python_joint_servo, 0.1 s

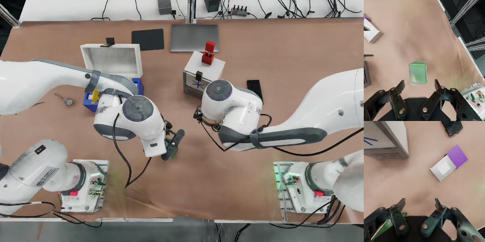R joints 37 6 26 -134 -7 139 99, 219 -74 138, -2 -3 -100, -49 -87 3, 85. L joints 52 30 -120 -151 31 131 28, 132 137 192, -4 -4 -100, -85 52 2, 84. Camera -16 32 933, 31 2 -95, 0 -100 -2
right.servo_j([0.652, 0.112, 0.458, -2.346, -0.126, 2.420, 1.727])
right.gripper.move(0.085)
left.servo_j([0.908, 0.527, -2.087, -2.630, 0.538, 2.288, 0.495])
left.gripper.move(0.084)

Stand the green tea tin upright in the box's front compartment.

right.servo_j([0.644, 0.070, 0.436, -2.412, -0.105, 2.460, 1.882])
right.gripper.move(0.084)
left.servo_j([0.846, 0.427, -2.068, -2.577, 0.508, 2.285, 0.482])
